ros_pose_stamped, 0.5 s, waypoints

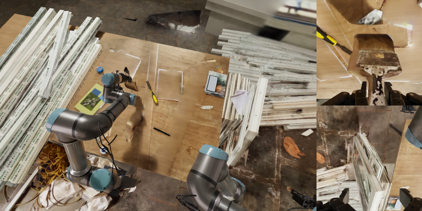R 197 -595 522, 48 1 -88, -1 100 0, 88. L 739 472 257, 64 -7 -77, 11 99 1, 35. Camera 60 33 1358, 41 11 -90, 27 -96 0
right_pose: {position: {x: 0.1972, y: -0.5946, z: 0.5216}, orientation: {x: -0.006, y: 0.968, z: 0.003, w: 0.249}}
right_gripper: {position: 0.0876}
left_pose: {position: {x: 0.7385, y: 0.4719, z: 0.2566}, orientation: {x: 0.054, y: 0.939, z: -0.017, w: 0.340}}
left_gripper: {position: 0.0345}

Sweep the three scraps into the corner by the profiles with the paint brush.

right_pose: {position: {x: 0.1973, y: -0.5939, z: 0.5223}, orientation: {x: -0.006, y: 0.970, z: 0.004, w: 0.241}}
left_pose: {position: {x: 0.7531, y: 0.4717, z: 0.2186}, orientation: {x: 0.057, y: 0.939, z: -0.015, w: 0.338}}
left_gripper: {position: 0.0008}
